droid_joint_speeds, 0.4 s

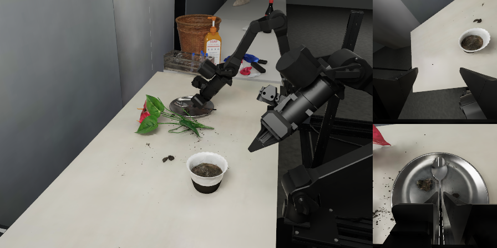R joints 8 110 45 12 11 16, 411 -274 25, 61 -11 -79, -20 -98 -1, 10. L joints 15 32 64 -80 -4 37, 126 346 268, 62 25 -75, -19 -88 -44, 86. Camera 135 946 669, 22 -83 -51, -97 -25 0

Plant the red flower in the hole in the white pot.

[0.01, -0.01, 0.00, 0.00, 0.01, 0.01, 0.72, 0.00, 0.00, 0.00, 0.00, 0.00, 0.00, 0.00]
